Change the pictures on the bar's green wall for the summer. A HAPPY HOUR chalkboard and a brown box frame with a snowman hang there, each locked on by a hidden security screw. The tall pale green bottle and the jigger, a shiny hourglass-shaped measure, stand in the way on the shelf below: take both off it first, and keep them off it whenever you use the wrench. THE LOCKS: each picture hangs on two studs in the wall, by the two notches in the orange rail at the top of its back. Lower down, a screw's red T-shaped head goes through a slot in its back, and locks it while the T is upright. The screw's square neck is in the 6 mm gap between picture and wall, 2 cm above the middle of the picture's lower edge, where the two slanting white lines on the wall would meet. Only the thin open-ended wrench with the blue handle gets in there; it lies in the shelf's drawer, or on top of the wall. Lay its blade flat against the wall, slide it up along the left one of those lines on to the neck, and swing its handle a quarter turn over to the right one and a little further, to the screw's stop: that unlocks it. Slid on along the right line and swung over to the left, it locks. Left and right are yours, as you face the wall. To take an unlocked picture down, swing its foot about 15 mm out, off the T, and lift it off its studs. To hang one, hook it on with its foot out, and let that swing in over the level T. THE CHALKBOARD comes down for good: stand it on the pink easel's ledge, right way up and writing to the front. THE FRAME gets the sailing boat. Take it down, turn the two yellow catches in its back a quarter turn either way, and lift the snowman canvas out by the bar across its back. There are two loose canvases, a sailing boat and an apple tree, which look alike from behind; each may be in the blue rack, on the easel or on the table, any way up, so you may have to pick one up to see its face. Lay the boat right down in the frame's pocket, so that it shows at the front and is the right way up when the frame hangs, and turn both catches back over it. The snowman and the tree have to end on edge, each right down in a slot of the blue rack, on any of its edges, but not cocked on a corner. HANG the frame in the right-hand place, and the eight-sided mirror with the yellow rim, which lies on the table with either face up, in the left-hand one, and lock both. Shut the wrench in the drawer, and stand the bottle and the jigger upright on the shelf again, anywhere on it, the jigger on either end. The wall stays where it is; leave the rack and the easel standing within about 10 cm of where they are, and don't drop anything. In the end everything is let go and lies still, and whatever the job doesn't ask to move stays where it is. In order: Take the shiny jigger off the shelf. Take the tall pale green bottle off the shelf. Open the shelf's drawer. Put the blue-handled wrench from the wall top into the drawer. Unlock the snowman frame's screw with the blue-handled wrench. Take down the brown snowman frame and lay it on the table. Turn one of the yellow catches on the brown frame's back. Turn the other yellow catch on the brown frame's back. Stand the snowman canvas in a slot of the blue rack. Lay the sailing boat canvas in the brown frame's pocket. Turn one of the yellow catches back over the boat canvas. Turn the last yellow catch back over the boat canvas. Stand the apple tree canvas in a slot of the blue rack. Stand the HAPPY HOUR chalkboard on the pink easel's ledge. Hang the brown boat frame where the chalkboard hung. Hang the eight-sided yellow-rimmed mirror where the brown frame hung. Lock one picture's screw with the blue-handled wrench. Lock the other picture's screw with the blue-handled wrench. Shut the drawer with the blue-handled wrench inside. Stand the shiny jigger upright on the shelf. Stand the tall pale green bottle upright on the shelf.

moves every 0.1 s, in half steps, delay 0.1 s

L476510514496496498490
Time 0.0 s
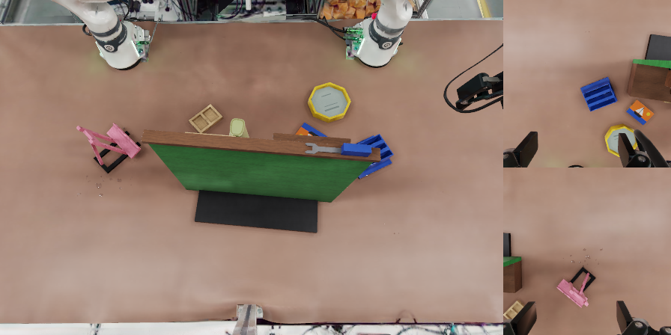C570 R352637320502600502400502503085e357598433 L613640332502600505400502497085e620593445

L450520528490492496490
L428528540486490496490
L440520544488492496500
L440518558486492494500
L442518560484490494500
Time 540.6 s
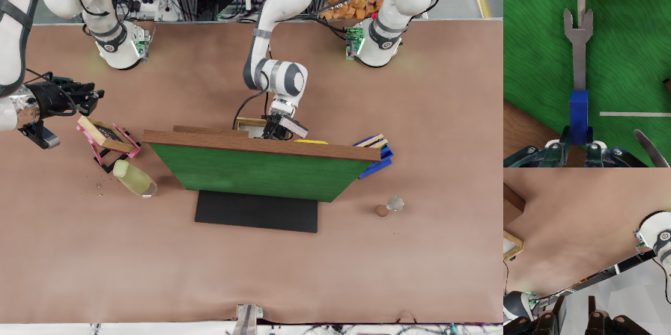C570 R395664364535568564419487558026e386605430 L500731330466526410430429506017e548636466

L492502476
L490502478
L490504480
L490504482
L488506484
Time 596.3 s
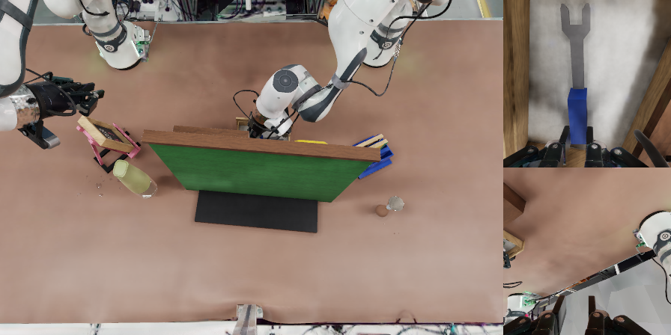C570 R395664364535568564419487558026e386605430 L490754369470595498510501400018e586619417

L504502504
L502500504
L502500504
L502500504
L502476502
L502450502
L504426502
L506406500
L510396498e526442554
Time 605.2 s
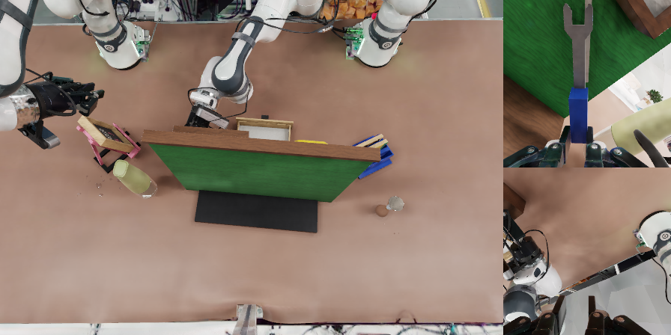C570 R395664364535568564419487558026e386605430 L436734341465528410432427504017e540683470

L494502484496504496490
L494504488496504494490
L494504494494504494490
L494504500494504494490
L496504502496502496490
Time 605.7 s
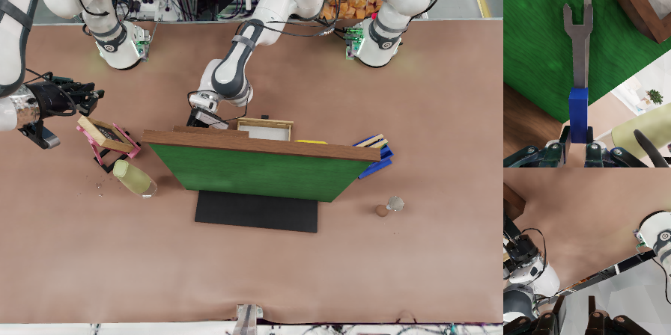C570 R395664364535568564419487558026e386605430 L436734338465528411432427504017e540683467

L496504502496502496490
L498504500496502496490
L498504500496502496490
hold
hold
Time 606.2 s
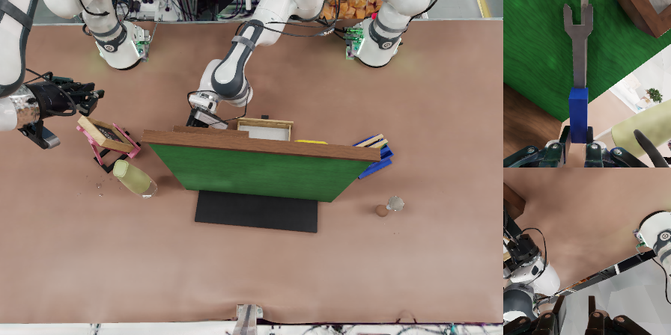C570 R395664364535568564419487558026e386605430 L435734339464527411431428506017e541683467

hold
hold
hold
hold
hold
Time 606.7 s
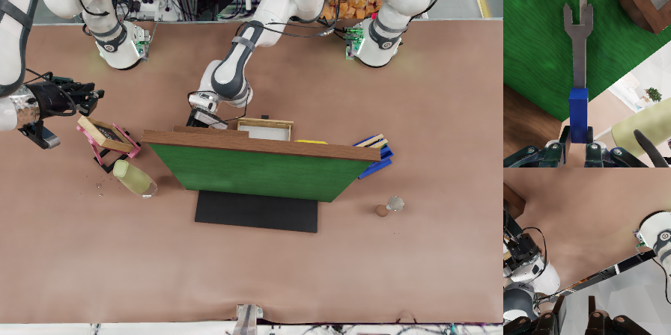C570 R395664364535568564419487558026e386605430 L435734339464527410430429507018e541684467

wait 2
L502500498e498490498
L504498494502496498490e496474490
L504492490502494496490e496456482
L502488490502494498490e496448480
L498486494506496500490e496452482
L496486498506496502490
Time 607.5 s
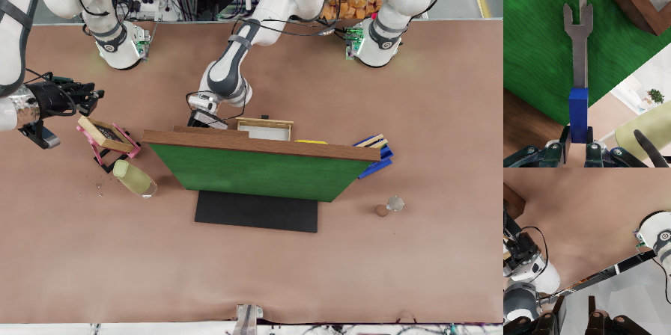C570 R395664364535568564419487558026e386605430 L436734337466526409429430507018e540682466

L498492500506498502490
hold
L500504502
hold
hold
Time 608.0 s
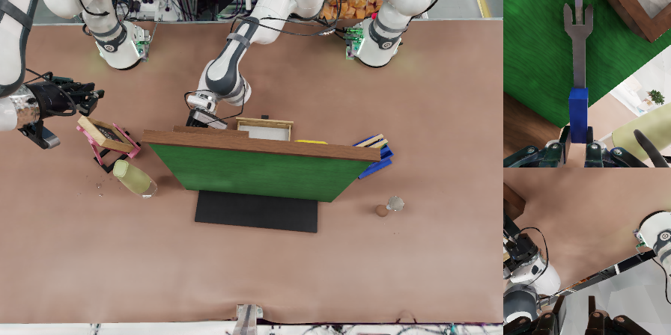C570 R395664364535568564419487558026e386605430 L436733337466526410429430506018e540680465

L500496500
L500494500
hold
hold
L502504500
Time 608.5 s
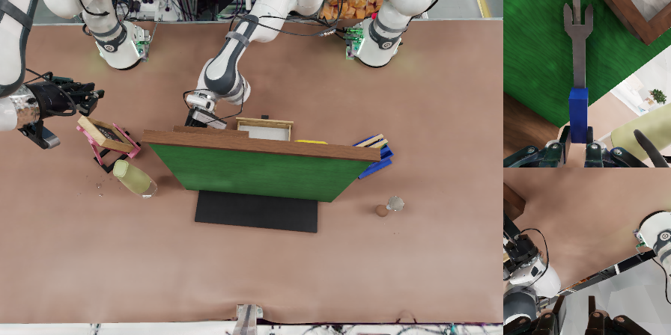C570 R395664364535568564419487558026e386605430 L435732337467528410429430504018e540678464

L502506500
hold
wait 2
L502498492
L504498486
L502498486
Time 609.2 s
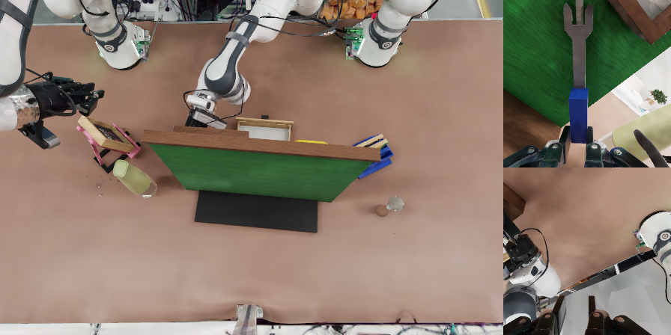C570 R395664364535568564419487558026e386605430 L436733337467528410429430504018e540678464

L500496486498500500490
L498494486
L496494488e502518494
L496494490e502518494
L494494490
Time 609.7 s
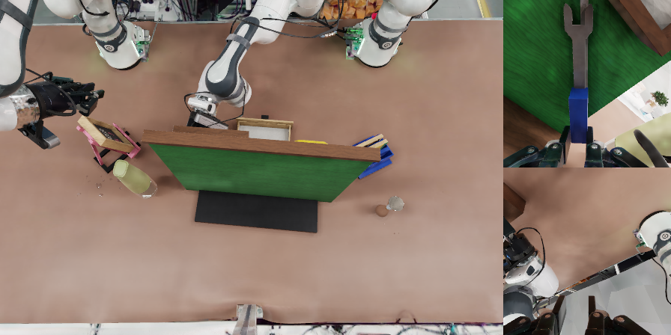C570 R395664364535568564419487558026e386605430 L437733335468528410429429503018e540678463

L494496490
L494496490
L492496490
L492498492
L492498494
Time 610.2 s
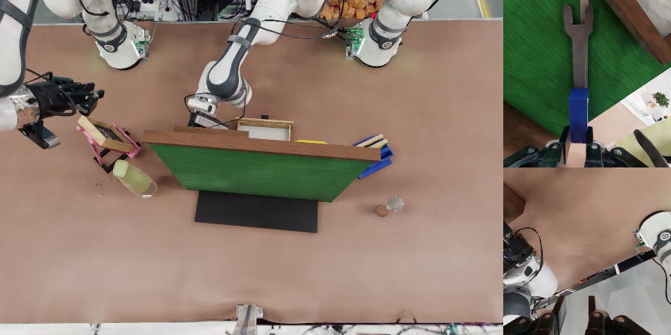C570 R395664364535568564419487558026e386605430 L437732333469529410430429502018e540678462

L492498494
L492498494
L492498494
L492498496
L494500498
L494500500
hold
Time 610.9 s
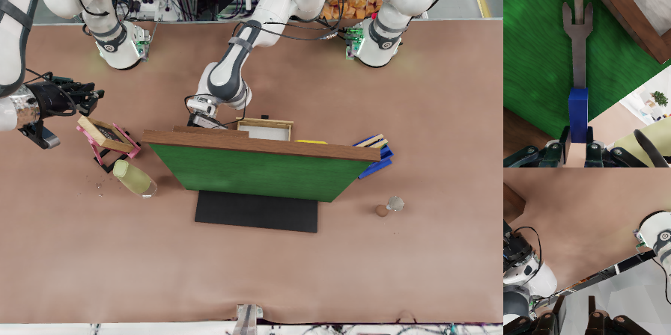C570 R395664364535568564419487558026e386605430 L437732332468528409429430504017e540680462

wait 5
L504498500
L508496500
L510494500
L512492500
L514490500
L518488498
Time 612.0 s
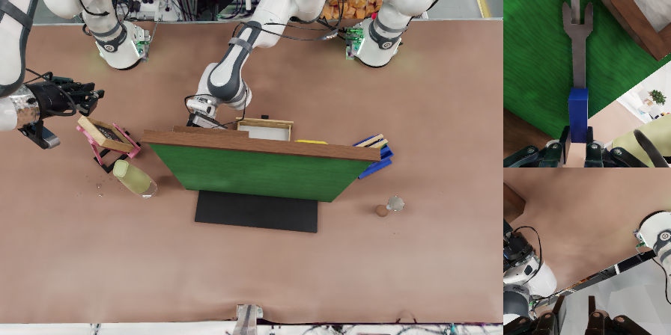C570 R395664364535568564419487558026e386605430 L436732333466527410429430505017e540680461

L520486498
L522484498502500500490
L522484500
L524484502
L526484502
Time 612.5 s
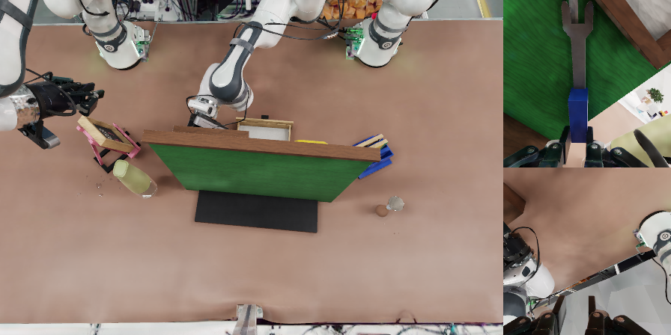C570 R395664364535568564419487558026e386605430 L436731332465527410430429506017e540680461

L526482504
L528480504
L530480506
L530480506e496484534
L532478506500494498490e496486536
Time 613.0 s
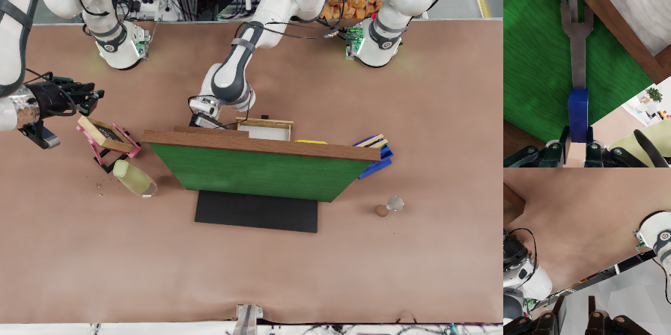C570 R395664364535568564419487558026e386605430 L438729331464527411430429507017e540679462

L534480506500494498490
L534482506498494498490
L534482508498494498490
L534482508498492498490
L530484508500494500490
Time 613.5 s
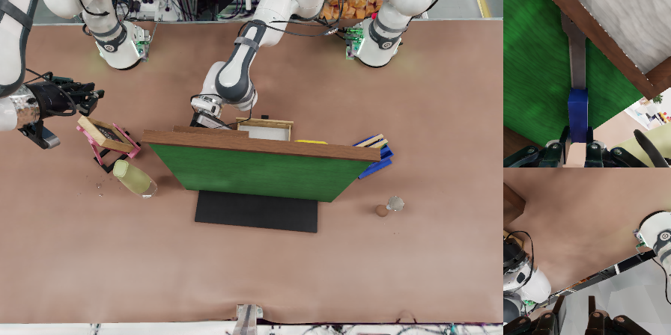C570 R395664364535568564419487558026e386605430 L440727331465526410430429507017e540679464

L526488508500494500490
L524492508
L522494508
L520494508
L520494508
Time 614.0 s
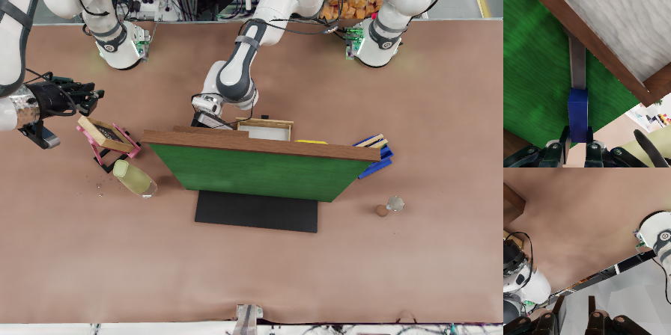C570 R395664364535568564419487558026e386605430 L441726331465526410430429507017e540679465

L518494508
L514496508
L510498506
L504500502
hold
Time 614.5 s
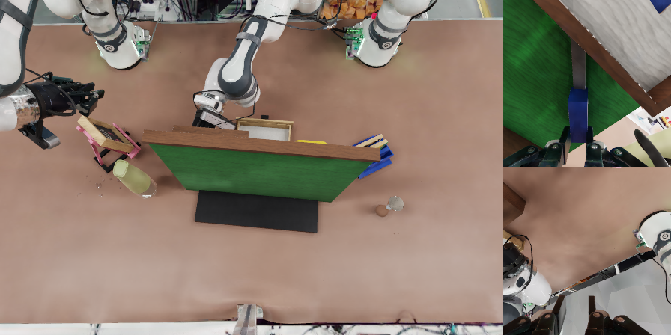C570 R395664364535568564419487558026e386605430 L443725332467526409429430506017e540678468

L498504498
L498506498
L498506498
L498504498
L498502498
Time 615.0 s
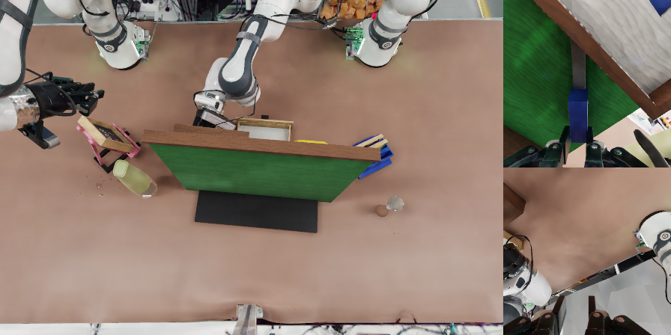C570 R395664364535568564419487558026e386605430 L444725332467526409429429505017e540678468

L498502496
L498500496
L498500496
L496500496
L496500498
L496500500
L496500500
L496500498
L496500500
L496500500
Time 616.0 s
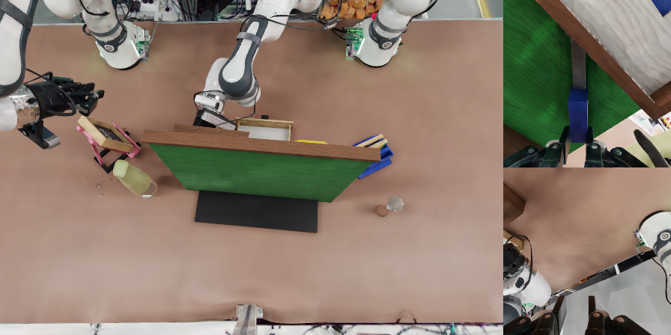C570 R395664364535568564419487558026e386605430 L444725332468526409430429505017e540677468

hold
hold
hold
hold
hold
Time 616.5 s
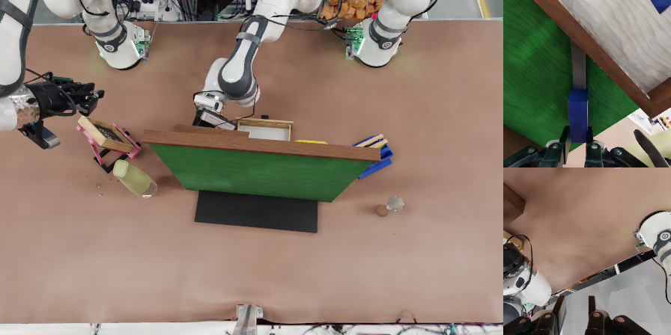C570 R395664364535568564419487558026e386605430 L443725332467526409430429505017e540677467

L500500498506508500490
L500500496514514500490
L500500496512514500490
L504496496510510500490
L506494500506506500490
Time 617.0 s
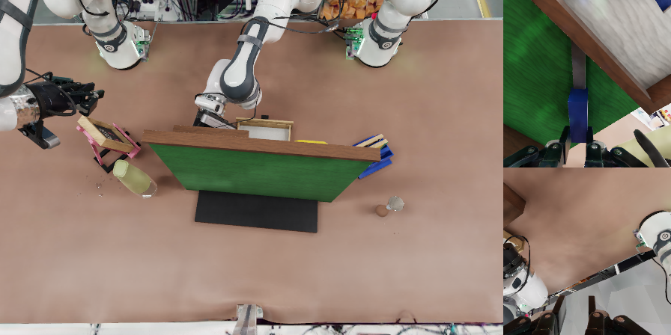C570 R395664364535568564419487558026e386605430 L442725331463530412430429505017e540675465

L506498504
L508500504
L508502504
L510502502
L510500502
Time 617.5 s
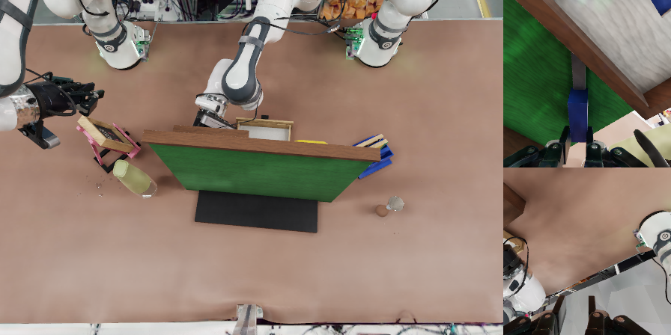C570 R395664364535568564419487558026e386605430 L442725331461531413430429505017e540673464

L508496502
L508494500
L508494502
L506494502
L506494502
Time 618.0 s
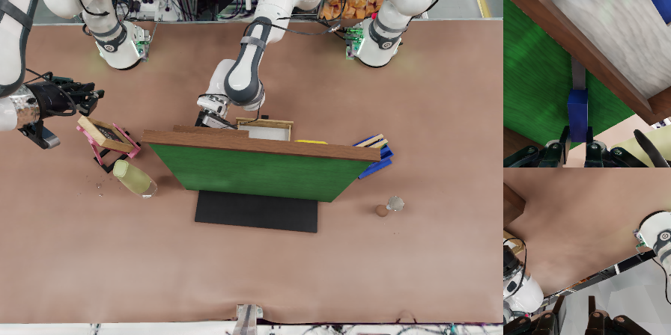C570 R395664364535568564419487558026e386605430 L443725331461532414430429505017e540672464

L504494504
L504494504
L504494504
L504494504
L504494504
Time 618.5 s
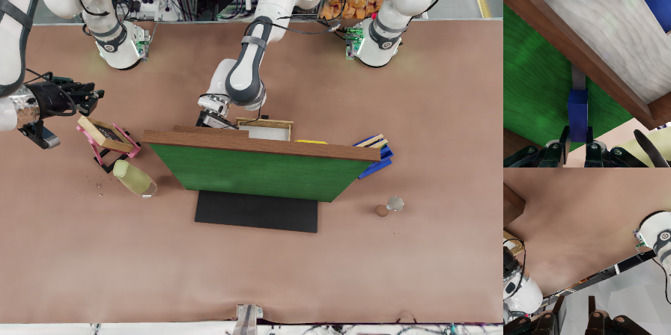C570 R395664364535568564419487558026e386605430 L444724331461532414430429505017e540672464

L504492504
L504492504
L504492504
L504492504
L506490502
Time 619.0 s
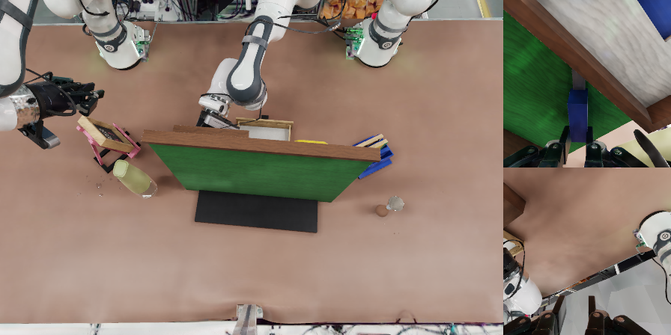C570 R395664364535568564419487558026e386605430 L445724331461532414430429505017e540671465

L508490502
L510488502
L512488500
L512488500
L512488500
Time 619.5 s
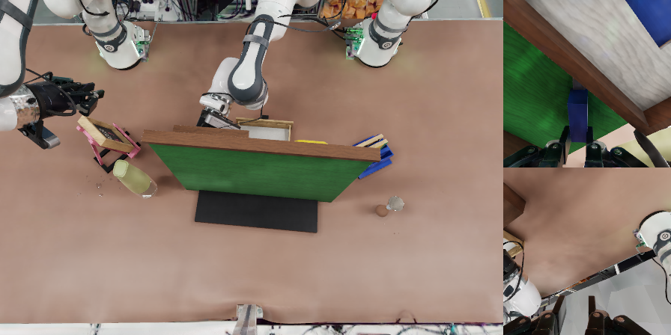C570 R395664364535568564419487558026e386605430 L445723331461532414430429505018e540670465

L512488500
L512488500
L512488500
L512486500
L510488500
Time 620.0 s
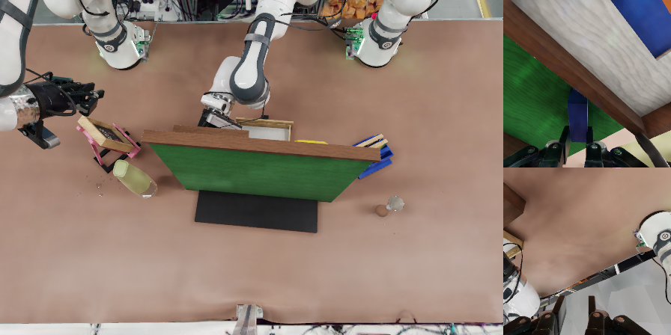C570 R395664364535568564419487558026e386605430 L447721331461533414430429505018e540669466

L508490500
L508490498
L508490498
L508490498
L508490498
L506490496
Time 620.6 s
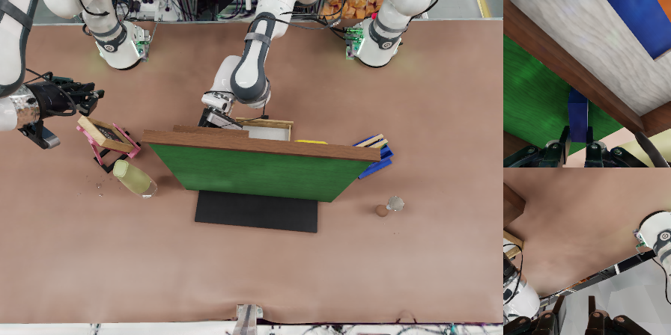C570 R395664364535568564419487558026e386605430 L447721331460533414430429505017e540668466

L506490494
L506492492
L500500500500500500490
hold
hold
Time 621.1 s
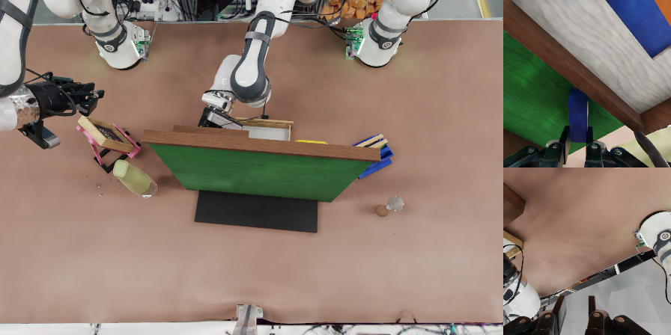C570 R395664364535568564419487558026e386605430 L447721332461533414429430506017e540668467

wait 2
L502496496498498500490
L506492492498496500490
L508488490496496500490
L514492490496496494490
L518496490494496488490
L520498490494496484490
L522500490496496482490
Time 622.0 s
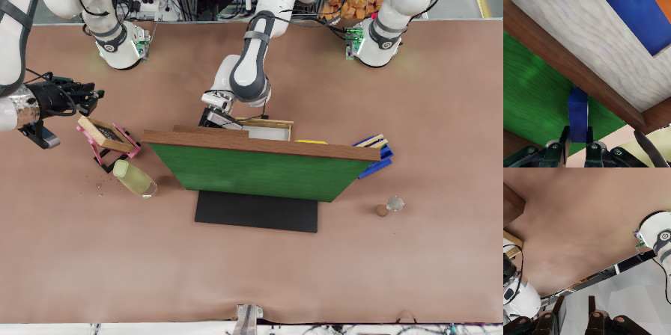C570 R395664364535568564419487558026e386605430 L448722332462533414427432506017e540668467

L524502490496496480490
L524502490498496478490
L526502490498496478490
L526500490498496476490
L526500490498498478490
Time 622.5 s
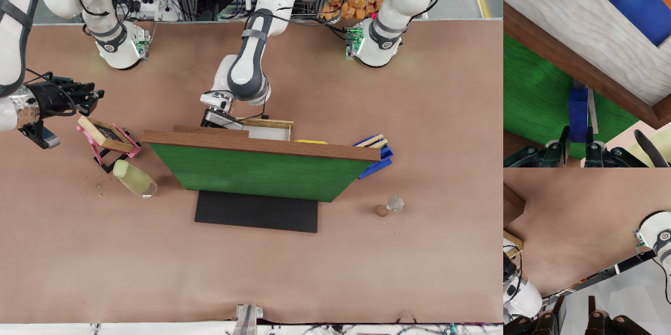C570 R395664364535568564419487558026e386605430 L451724332466535413419441508017e540666468

L526498490500498478490
L526498490500498478490
L524496488500496480490
L524496488500496478490
L524496486500496478490
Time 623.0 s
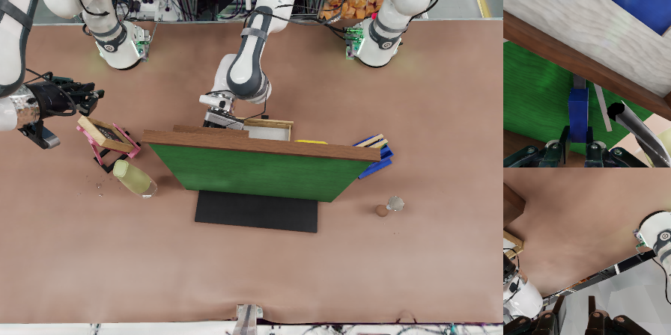C570 R395664364535568564419487558026e386605430 L454726332471538412413452508017e540663468

L522494486500498480490
L522494486500498480490
L522494484500498480490
L520492484500498480490
L520492484500498480490
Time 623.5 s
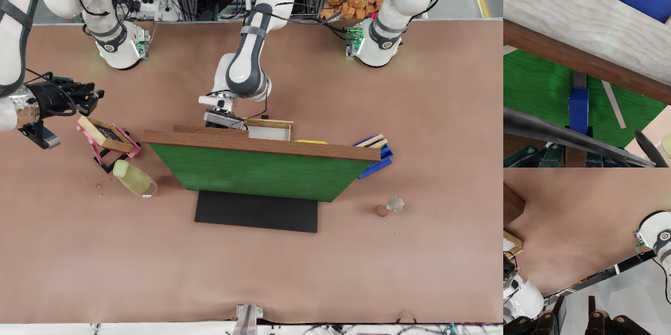C570 R395664364535568564419487558026e386605430 L458728332476540411407464509017e541660468

L520492484500498480490
L518490484500498482490
L518490484502498482490
L518490484502498482490
L518488484502498482490
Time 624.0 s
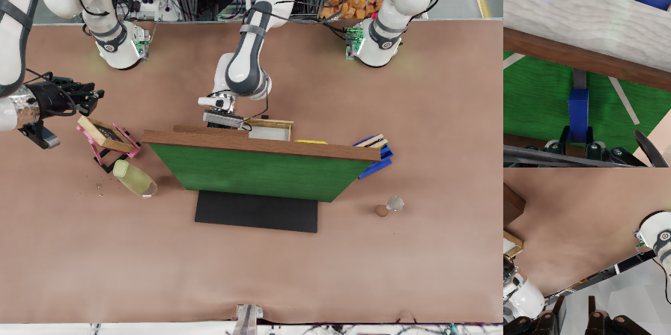C570 R395664364535568564419487558026e386605430 L462729332481541411403476509017e541658468

L518488484502498482490
L518488484500498482490
L516488484500498482490
L516486484500498482490
L516486484502498482490
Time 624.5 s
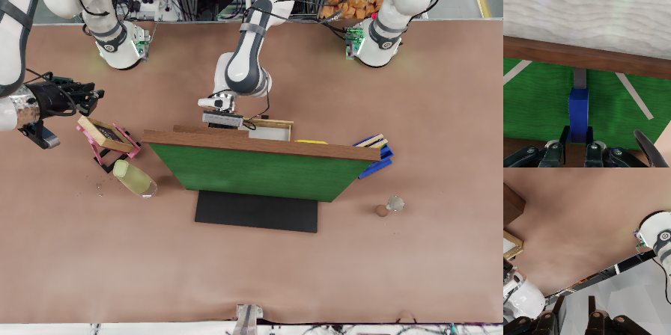C570 R395664364535568564419487558026e386605430 L466730331487542410401489509017e542655468

L514486484502498484490
L514484484502498482490
L514484484502498482490
L514484484502498484490
L512484484502498484490
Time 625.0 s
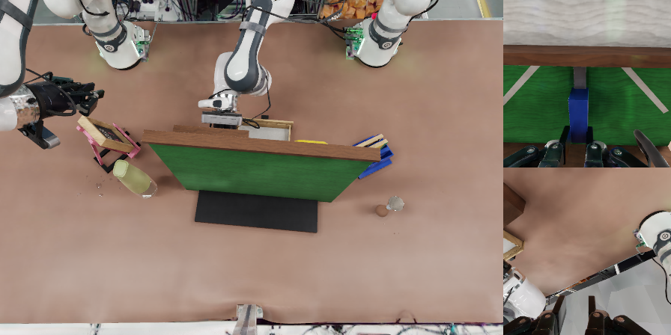C570 R395664364535568564419487558026e386605430 L469730331492542410400501509017e542653468

L512484484502498484490
L512484484502498484490
L512484484502498484490
L512484484502498484490
L510484484502498484490
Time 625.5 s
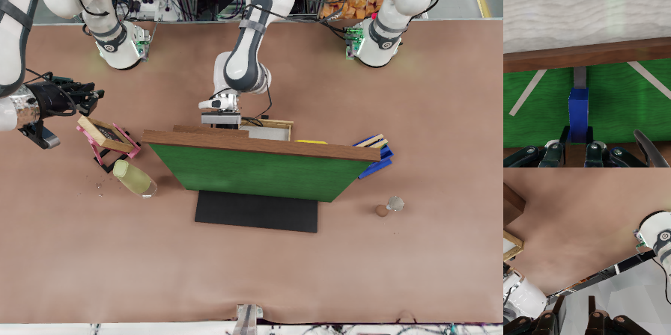C570 R395664364535568564419487558026e386605430 L473729331497542409401512509017e543651468

L510484484502500484490
L510484484502500484490
L510484484502500484490
L510482484502498484490
L510482484502498484490
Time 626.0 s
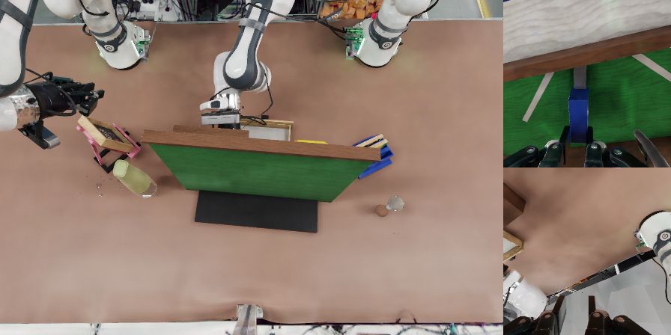C570 R395664364535568564419487558026e386605430 L476729330502540409403525509017e543649468

L508482484502498486490
L508482484502498484490
L508482484502500484490
L508482486502500486490
L506482486502500486490
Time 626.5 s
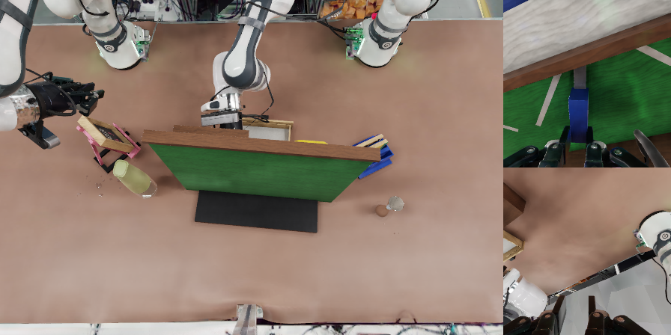C570 R395664364535568564419487558026e386605430 L480728330507539408407536508017e543648468

L508482486502498484490
L506482488502498484490
L506482488502498484490
L506482488502498484490
L504482488502498486490
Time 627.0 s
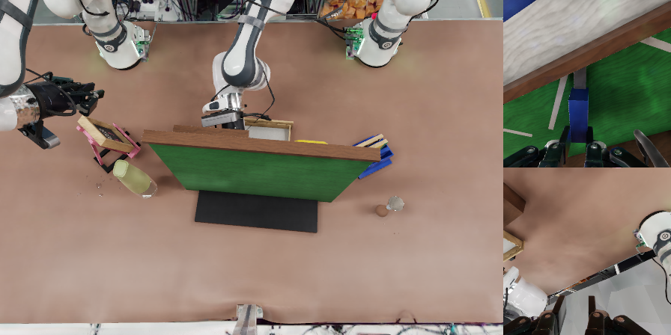C570 R395664364535568564419487558026e386605430 L484726329513536408413548507017e544647468

L504482488502498486490
L506482488502500484490
L504482488500500486490
L504482490500500484490
L504480492502498484490
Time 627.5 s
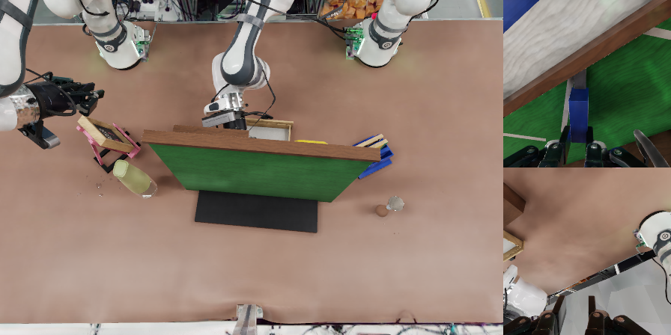C570 R395664364535568564419487558026e386605430 L486724328516534407418557507017e544646468

L504480492502498484490
L504480494502498484490
L502480494502498484490
L502482494502498486490
L502480494500500486490
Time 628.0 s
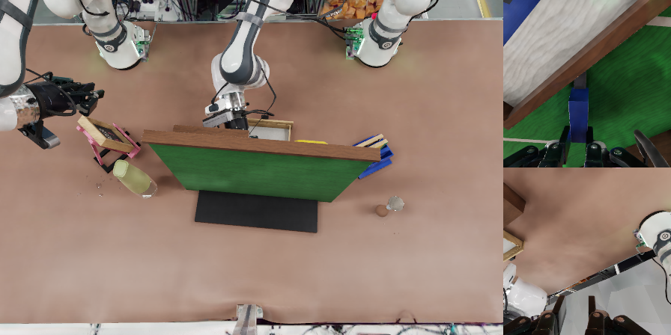C570 R395664364535568564419487558026e386605430 L489722328520531407426567506017e544646468

L502480494500500486490
L500482494500500488490
L500482496500500486490
L502480496500500486490
L498482496502500488490
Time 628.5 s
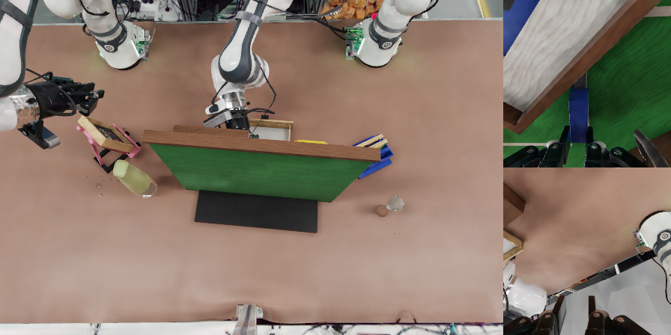C570 R395664364535568564419487558026e386605430 L492720327524527407434575505017e544645468

L498482496502500488490
L500480496500500486490
L498482496500500490490
L498480496500500488490
L500478496500500484490
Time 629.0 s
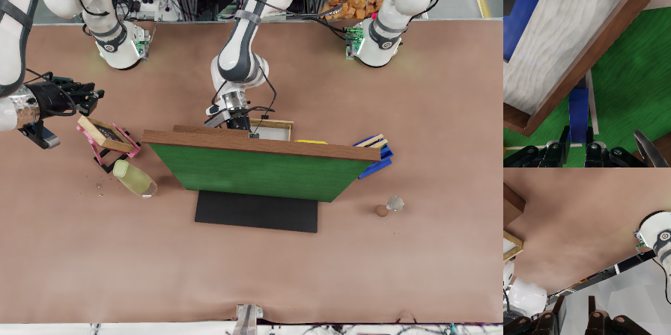C570 R395664364535568564419487558026e386605430 L493718327525524406440580504017e544645469

L500478496500500486490
L502476496500500482490
L504472496500500480490
L504472496500500482490
L502474494500500486490
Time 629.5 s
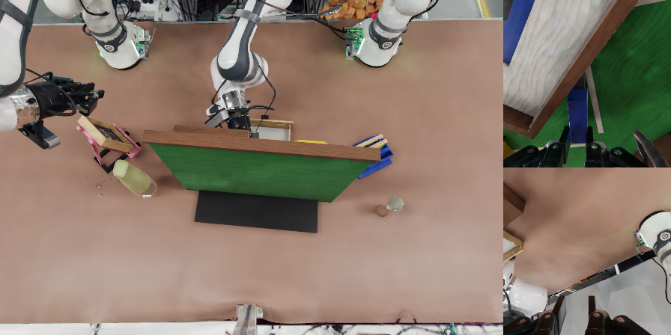C570 R395664364535568564419487558026e386605430 L494717327526523406445583504018e544645469

L502476494500498488490
L500476494500498488490
L500478494500498490490
L500478494500498490490
L500478494500498490490
